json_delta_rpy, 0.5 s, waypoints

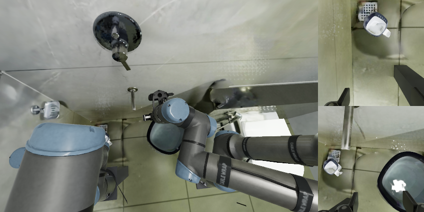R 308 -5 786, 21 18 -96, 13 -98 -15, 67. L 157 494 600, 0 0 -100, 1 -100 0, 87. Camera 121 26 1457, 34 -9 -94, -9 -99 6

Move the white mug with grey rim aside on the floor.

{"right": {"position": {"x": -15.5, "y": 124.6, "z": -172.1}, "rotation": {"roll": 3.5, "pitch": -14.0, "yaw": 21.7}}, "left": {"position": {"x": 0.0, "y": -0.1, "z": 0.0}, "grip": 1.00}}
